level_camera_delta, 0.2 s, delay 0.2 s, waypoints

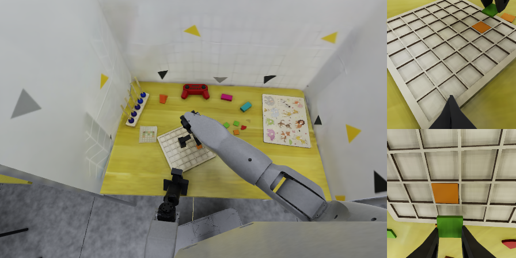R 46 844 349, 28 96 -1, -38 12 92, 24. L -66 863 201, 18 51 84, 98 1 -21, 0. Base. Head -17 64. Camera 886, -1 90 44, 100 1 0

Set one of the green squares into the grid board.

R483505498497493497498 L500503497499500500500 B500500500
